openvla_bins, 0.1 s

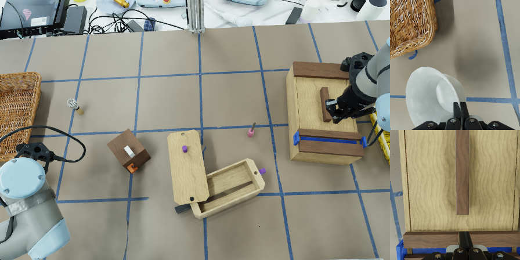R 412 -32 730, 5 41 91, 99 7 -8, 2. L -490 163 715, -54 24 80, 82 36 44, 4. Camera 817, -4 -41 -91

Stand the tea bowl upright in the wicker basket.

128 128 128 128 128 128 5 124 120 124 128 131 136 0
